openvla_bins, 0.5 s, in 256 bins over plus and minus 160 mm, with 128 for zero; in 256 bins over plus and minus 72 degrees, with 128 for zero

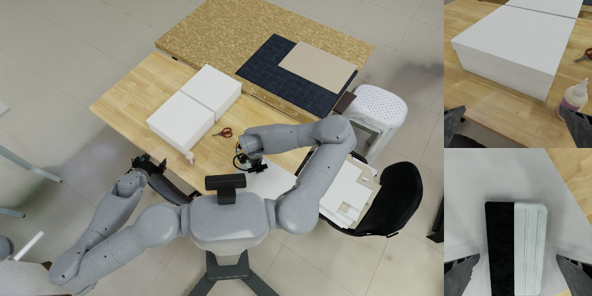R 164 80 1256, 18 42 89, -28 -85 45, 68. L -299 49 1210, 18 -44 88, 98 18 -12, 83. Camera 1267, -2 -47 -89

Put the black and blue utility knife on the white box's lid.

117 85 126 127 121 119 213 128 128 128 128 128 128 255
